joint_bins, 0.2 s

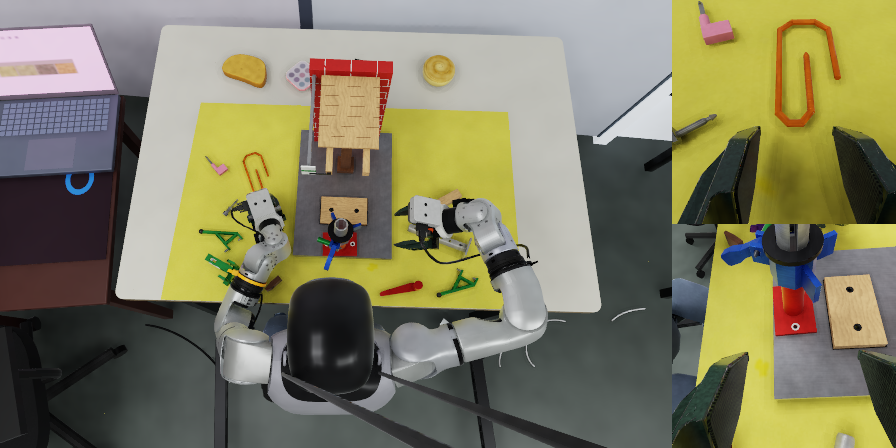R joints -76 -94 72 -3 65 5 67, 253 -139 157, 4 78 -62, 100 -6 -2, 61. L joints -28 22 -17 -9 -52 37 60, 364 168 25, 81 30 -51, 34 -94 -1, 41. Camera -5 0 1024, 30 -1 -96, 0 -100 1

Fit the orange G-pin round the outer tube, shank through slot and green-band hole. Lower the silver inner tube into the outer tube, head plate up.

129 121 132 134 113 131 133 194 128 128 128 128 128 128 128 130
